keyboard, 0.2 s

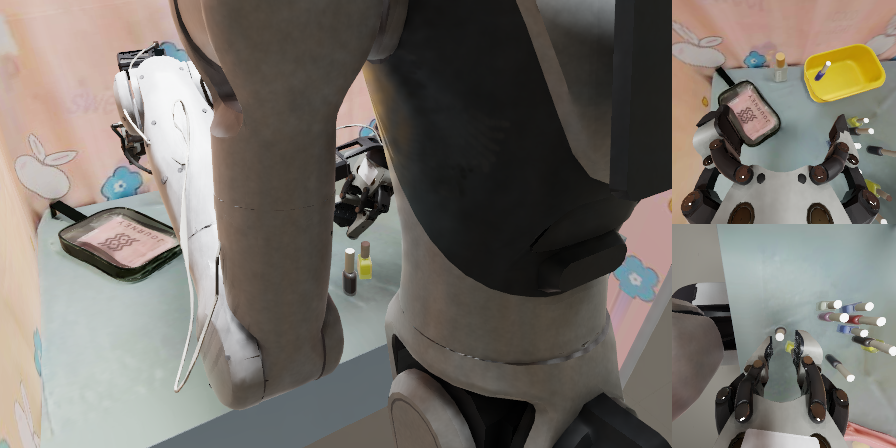R 21 456 642, -44 87 -23, -46 0 89, 28. L -265 370 760, -28 59 76, 93 -3 37, 121. Camera 582, 0 57 82, 100 -1 0

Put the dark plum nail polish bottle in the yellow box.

R> d3 f4 s3 q1 x1
